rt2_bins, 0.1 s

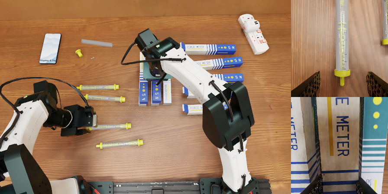R 413 -17 73, 19 0 -98, -3 -100 -1, 32. L 230 246 59, 0 -42 -91, -100 0 0, 50. Camera 68 26 801, 34 0 -94, -3 -100 -1

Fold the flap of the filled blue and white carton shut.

0 128 128 128 128 128 128 177 128 128 128 128 128 128 124
